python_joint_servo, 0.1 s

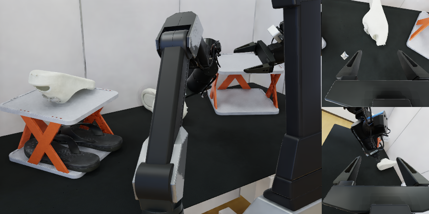R joints 3 92 -27 -56 65 -44, 316 -165 258, 35 93 -13, 87 -28 41, 94. L joints -50 129 -93 5 34 -36, 419 -25 136, 71 -12 -69, -2 -99 15, 94. Camera -490 621 553, 79 -48 -38, -52 -85 -1
right.servo_j([0.047, 1.597, -0.465, -0.972, 1.129, -0.762])
right.gripper.move(0.094)
left.servo_j([-0.876, 2.257, -1.619, 0.081, 0.593, -0.629])
left.gripper.move(0.094)

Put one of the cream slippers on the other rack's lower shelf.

right.gripper.move(0.095)
left.servo_j([-0.872, 2.302, -1.688, 0.109, 0.559, -0.609])
